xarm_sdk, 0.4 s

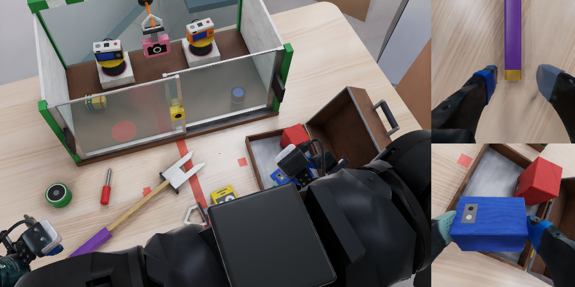R 198 -179 83, 71 0 -70, 29 -91 30, 66. L 195 271 49, 23 -54 -81, -92 -40 1, 37. Camera -51 66 787, 45 -16 -88, -34 -94 0
right.set_servo_cartesian([198.5, -178.9, 83.3, 157.1, -40.5, 33.1])
right.set_gripper_position(601)
left.set_servo_cartesian([195.2, 271.0, 49.1, 179.5, -36.1, -66.2])
left.set_gripper_position(343)

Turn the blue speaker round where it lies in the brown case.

right.set_servo_cartesian([204.4, -170.5, 90.5, 157.1, -26.7, 44.2])
right.set_gripper_position(495)
left.set_servo_cartesian([195.1, 271.1, 49.0, 179.5, -36.1, -66.2])
left.set_gripper_position(354)
